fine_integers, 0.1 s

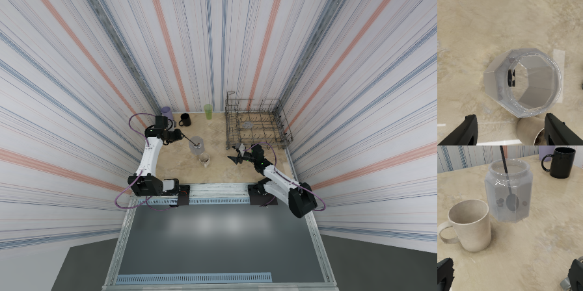R 220 -87 178, 42 86 -28, 90 -44 -1, 80. L 307 257 243, 48 -27 -83, 10 -93 36, 44. Camera -167 -2 954, 49 0 -87, -1 -100 -1
22007,-8721,17812,-17851,-11010,-13361,7991,30711,25702,24264,27106,2642,6770,4419

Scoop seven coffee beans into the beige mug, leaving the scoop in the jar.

22005,-8725,17799,-17858,-10997,-13346,8044,30093,25633,25575,26918,2495,7051,4542
